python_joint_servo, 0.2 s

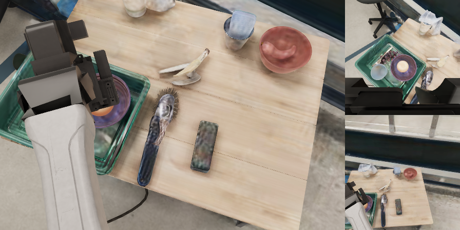R joints 35 101 99 -54 0 0, 340 242 205, 45 32 -83, 58 -82 0, 74. Camera 148 1 756, 37 12 -92, 31 -95 0
arm.servo_j([0.618, 1.764, 1.725, -0.939, 0.001, 0.006])
arm.gripper.move(0.074)

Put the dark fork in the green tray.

arm.servo_j([0.617, 1.762, 1.718, -0.931, -0.001, 0.000])
